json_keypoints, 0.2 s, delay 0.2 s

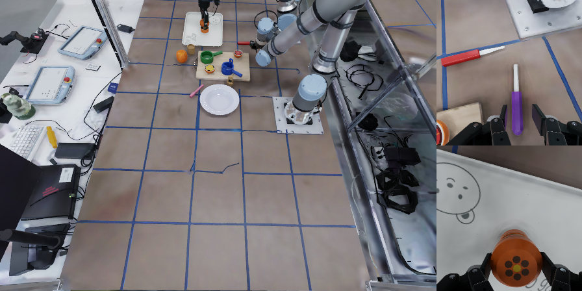R 543 -342 67, 0 0 -100, -26 97 0, 67. L 181 -78 65, -13 -48 -87, -97 25 0, 36. Camera 462 1122 1000, -2 -48 -88, -100 -1 3
{"right": {"points": [542.5, -341.3, 187.5, 554.1, -383.4, 67.6, 531.4, -299.9, 67.3]}, "left": {"points": [196.4, -20.0, 169.0, 154.0, -71.0, 65.2, 207.9, -84.9, 65.0]}}

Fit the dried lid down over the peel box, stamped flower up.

{"right": {"points": [543.4, -340.9, 171.8, 554.5, -382.4, 51.9, 532.1, -300.0, 51.7]}, "left": {"points": [196.6, -20.0, 169.2, 154.0, -71.0, 65.5, 208.3, -85.0, 65.2]}}
